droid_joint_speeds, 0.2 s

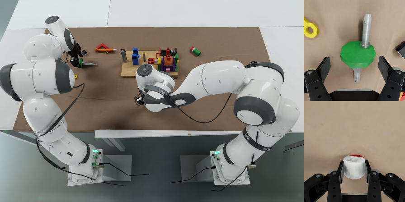R joints 34 10 23 -127 -8 136 41, 281 42 32, 0 0 -100, 40 -91 0, 40. L joints -40 14 43 -120 -17 131 -72, 567 488 52, 1 -5 -100, 100 1 0, 82. Camera -179 1 1049, 42 2 -91, 0 -100 -2

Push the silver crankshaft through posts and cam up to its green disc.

[0.00, 0.00, 0.00, 0.00, 0.00, 0.00, 0.00, 1.00, 0.01, 0.02, -0.01, 0.00, 0.00, 0.02, 0.00, 0.06]
